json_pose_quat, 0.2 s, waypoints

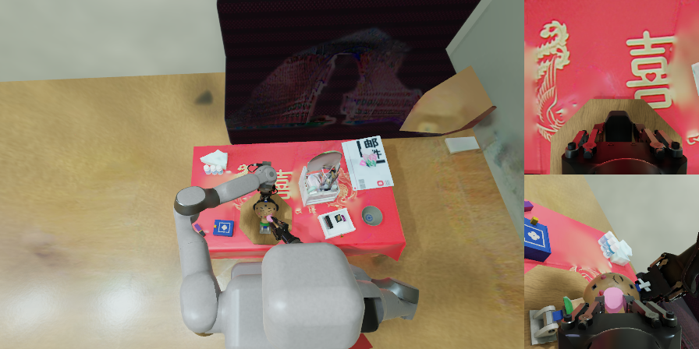R 380 3 188, 75 51 -42, 63 -36 69, 24. L 538 16 154, 14 -2 -99, -8 -100 1, 38. Camera 37 33 1491, 41 0 -91, -3 -100 -2
{"right": {"position": [0.380, 0.003, 0.188], "rotation": [0.073, 0.626, 0.563, 0.535], "gripper": 0.024}, "left": {"position": [0.538, 0.016, 0.154], "rotation": [0.007, 0.997, -0.039, 0.072], "gripper": 0.038}}

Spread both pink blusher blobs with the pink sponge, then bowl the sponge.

{"right": {"position": [0.383, 0.026, 0.195], "rotation": [0.083, 0.597, 0.627, 0.494], "gripper": 0.018}, "left": {"rotation": [0.007, 0.997, -0.038, 0.072], "gripper": 0.032}}
